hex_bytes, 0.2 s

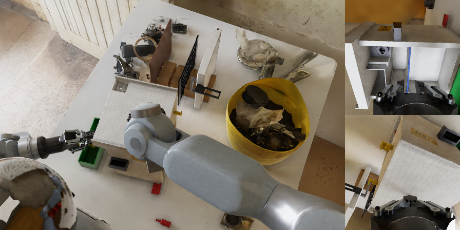R -73 883 456, -12 80 58, -98 0 -19, 0. L -208 1029 458, 98 0 22, 0 100 0, 25. Camera 1156, 0 89 46, 100 0 0

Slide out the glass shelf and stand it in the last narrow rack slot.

800800800800800800FFF7F980D95E7FB7F97FDC3B
